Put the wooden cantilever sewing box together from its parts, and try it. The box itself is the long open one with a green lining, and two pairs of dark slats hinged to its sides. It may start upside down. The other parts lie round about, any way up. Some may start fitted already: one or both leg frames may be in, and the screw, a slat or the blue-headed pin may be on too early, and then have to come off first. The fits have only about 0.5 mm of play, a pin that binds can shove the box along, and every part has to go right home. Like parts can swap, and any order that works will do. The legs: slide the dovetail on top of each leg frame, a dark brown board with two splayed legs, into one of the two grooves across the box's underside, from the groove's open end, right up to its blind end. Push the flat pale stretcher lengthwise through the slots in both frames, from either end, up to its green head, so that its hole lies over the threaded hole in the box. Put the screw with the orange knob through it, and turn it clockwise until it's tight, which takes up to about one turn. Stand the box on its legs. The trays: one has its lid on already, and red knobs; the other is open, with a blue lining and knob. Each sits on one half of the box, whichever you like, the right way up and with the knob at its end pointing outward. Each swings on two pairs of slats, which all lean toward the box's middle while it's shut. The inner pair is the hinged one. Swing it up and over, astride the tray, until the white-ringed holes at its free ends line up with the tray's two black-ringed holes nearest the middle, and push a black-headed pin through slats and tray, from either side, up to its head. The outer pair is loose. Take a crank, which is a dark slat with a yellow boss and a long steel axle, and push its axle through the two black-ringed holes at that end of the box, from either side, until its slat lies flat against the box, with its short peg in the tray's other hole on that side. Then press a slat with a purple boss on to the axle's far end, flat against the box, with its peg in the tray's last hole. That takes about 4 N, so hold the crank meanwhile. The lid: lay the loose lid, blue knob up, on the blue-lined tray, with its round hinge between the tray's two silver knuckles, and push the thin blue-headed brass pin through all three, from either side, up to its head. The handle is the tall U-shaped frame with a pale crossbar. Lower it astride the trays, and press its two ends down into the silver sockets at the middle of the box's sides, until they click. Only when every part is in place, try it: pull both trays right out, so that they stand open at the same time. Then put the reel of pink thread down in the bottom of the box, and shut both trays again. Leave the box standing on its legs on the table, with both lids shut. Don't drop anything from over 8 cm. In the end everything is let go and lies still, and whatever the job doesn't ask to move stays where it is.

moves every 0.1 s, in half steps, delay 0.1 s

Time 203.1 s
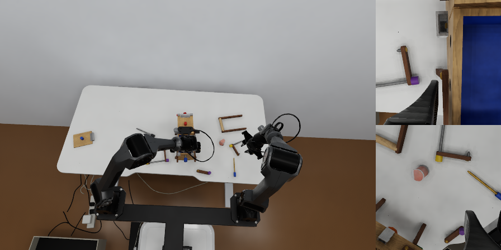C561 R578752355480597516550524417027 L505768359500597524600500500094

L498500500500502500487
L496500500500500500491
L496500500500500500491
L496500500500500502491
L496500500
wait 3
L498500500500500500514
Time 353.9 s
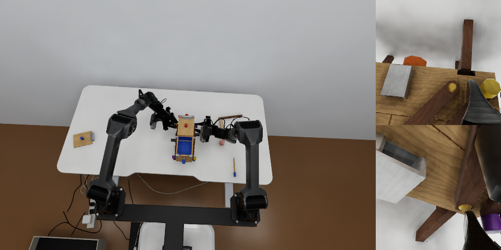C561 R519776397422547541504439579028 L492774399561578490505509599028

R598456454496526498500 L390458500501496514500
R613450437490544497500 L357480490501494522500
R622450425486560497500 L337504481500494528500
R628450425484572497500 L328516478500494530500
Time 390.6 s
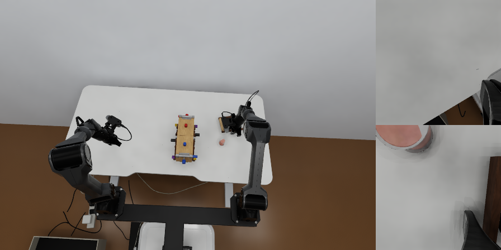C561 R575796400489599496483502599029 L419753360522597508583486446000

R498504506
R498506504
R498504504
hold
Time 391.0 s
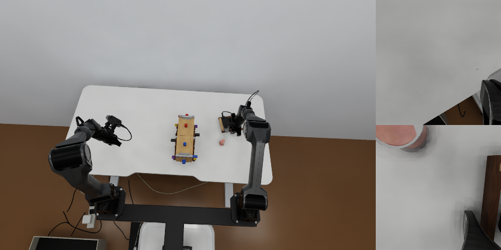C561 R575796401489599497484501599029 L419753360522597508583486446000

hold
hold
hold
R500500500498500500471
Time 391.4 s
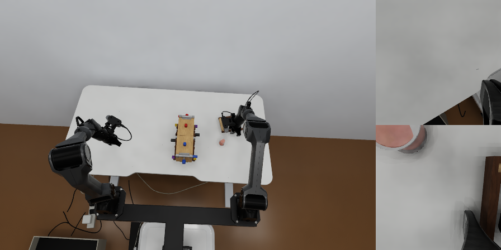C561 R575796401488599497484501599029 L419753360522597508583486446000

R500500500498500500471
R500500500498500500485
R500500498500500500493
R500500496498500500493
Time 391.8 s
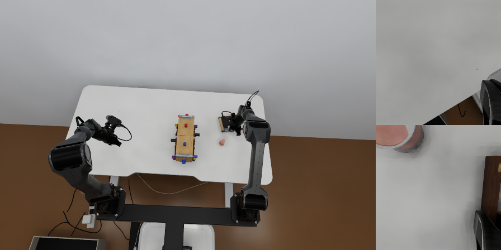C561 R575797402488599498484501599008 L419753360522597508583486446000

R500500496498500500493
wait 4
R500484498
R500470498
R500438496500502500493
R500412498504506500493
R494376500510520503493
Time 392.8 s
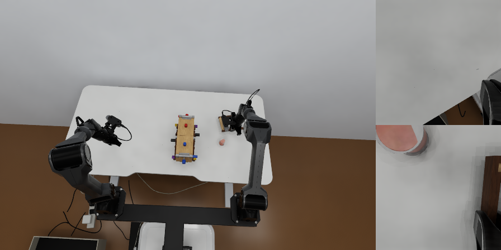C561 R574791401488599496484502599008 L419753360522597508583486446000

R492356498512530505493
R486342497517542509493
R484336497521548513493
R478338495525548517493 L512492507500498494514
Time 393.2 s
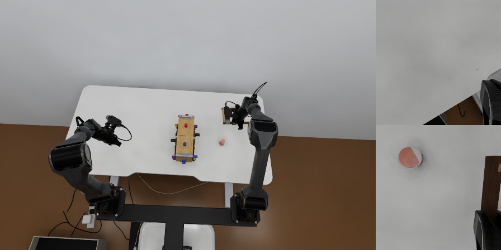C561 R572768401485599506500494600008 L419753360522597508583486446000

R472340494525546519493 L527482516497496488507
R451348491525540523493 L554466531495490476509
R429356488523536525493 L579450544492486464500
R397382480518526527493 L605440554489480453511
